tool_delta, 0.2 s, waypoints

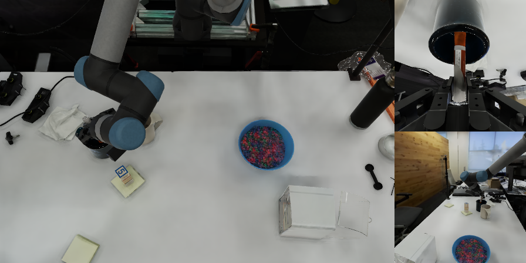R -317 904 487, -56 68 47, -65 -1 -76, 18. Camera 1060, 0 89 45, 100 0 0

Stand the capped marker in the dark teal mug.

R513499509500500500483
